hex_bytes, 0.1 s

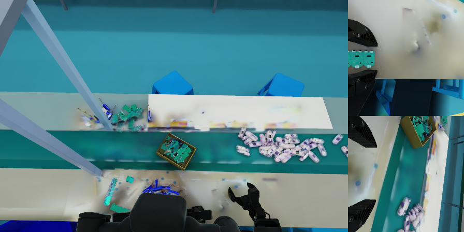R 389 1311 188, -18 65 74, 97 0 24, 105. L 185 1435 26, 50 87 3, 7 0 -100, 52. Camera 1457, 1 90 44, 100 -1 0

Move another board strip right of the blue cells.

8008008008008008000008187FE7B58008008007DC
